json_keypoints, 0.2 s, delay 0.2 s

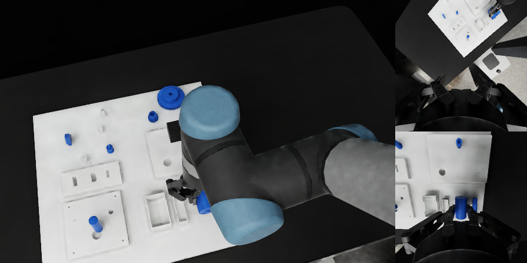R 411 -93 48, 1 0 -100, -4 -100 0, 31. L 326 249 324, 1 1 -100, -69 -73 -2, 85. Camera 149 6 757, 48 -16 -86, -30 -95 1
{"right": {"points": [410.3, -93.4, 167.8, 412.1, -67.8, 47.9, 410.3, -118.5, 47.7]}, "left": {"points": [324.7, 247.5, 444.0, 289.5, 211.1, 323.2, 361.6, 287.3, 324.8]}}

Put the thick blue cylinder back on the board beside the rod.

{"right": {"points": [409.4, -93.6, 162.7, 410.5, -63.1, 42.7, 408.4, -123.7, 42.6]}, "left": {"points": [324.6, 247.5, 443.9, 289.5, 211.1, 323.1, 361.6, 287.4, 324.7]}}
